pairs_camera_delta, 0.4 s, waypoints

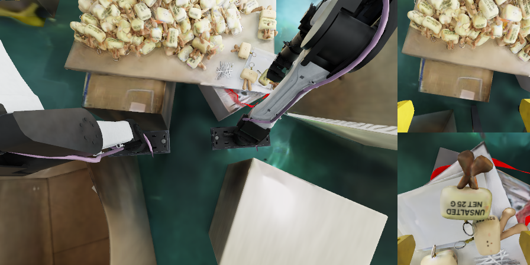R 318 -263 687, -5 16 99, -54 83 -16, 94. L -270 -280 335, -8 -31 95, 99 -8 6, 94. Camera 736, 3 -15 -99

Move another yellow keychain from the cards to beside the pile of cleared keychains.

R: position x=-7 y=+10 z=+82 rotation rx=+0.0 ry=+0.7 rz=+2.5 grip=+1 | L: position x=+0 y=+0 z=+0 grip=+1
